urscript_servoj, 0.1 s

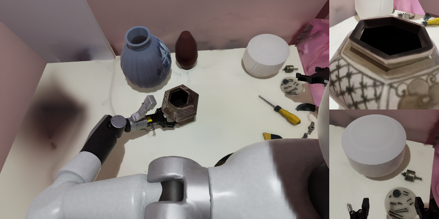R joints -12 60 0 -129 74 46 -24, 431 -249 181, 73 24 -64, 30 -95 0, 69. L joints 15 70 23 -88 -42 -16 -45, 321 279 36, 38 -78 -50, -89 -46 5, 69. Camera 5 206 844, 39 12 -91, 3 -99 -11
servoj([-0.2049, 1.0538, 0.0045, -2.2526, 1.2878, 0.7952, -0.4198]) # right
rq_move(0) # right
servoj([0.2531, 1.2213, 0.4086, -1.5366, -0.7387, -0.2740, -0.7813]) # left
rq_move(0) # left

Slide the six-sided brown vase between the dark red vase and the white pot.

servoj([0.2512, 1.1784, 0.4210, -1.6422, -0.7347, -0.1669, -0.6538]) # left
